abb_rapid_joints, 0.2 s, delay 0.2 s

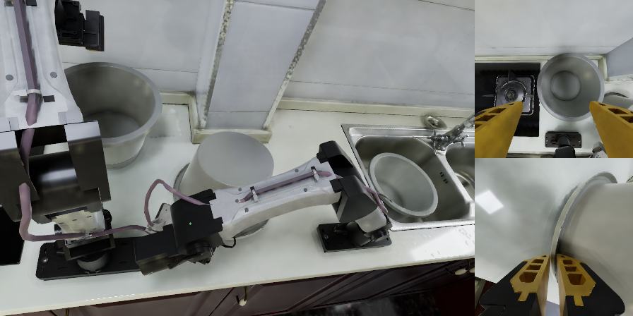R joints 96 136 113 -83 25 38, 23 91 54, 44 -21 -87, 77 -41 49, 8. L joints 13 76 99 -83 6 11, 272 354 329, 51 1 -86, 1 -100 0, 94. Camera -240 217 703, 56 -29 -78, -17 -96 23
T_ROB_R: MoveAbsJ [96.4,136.0,112.8,-83.2,24.8,38.3], vmax, fine, tool0;
T_ROB_R: g_MoveTo 7.9;
T_ROB_L: MoveAbsJ [12.9,75.8,98.7,-83.4,6.4,10.7], vmax, fine, tool0;
T_ROB_L: g_MoveTo 94.0;

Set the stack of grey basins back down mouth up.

T_ROB_R: MoveAbsJ [89.6,131.9,124.1,-90.6,13.9,46.0], vmax, fine, tool0;
T_ROB_R: g_MoveTo 0.0;
T_ROB_L: MoveAbsJ [8.4,72.4,94.1,-83.5,13.0,-0.1], vmax, fine, tool0;
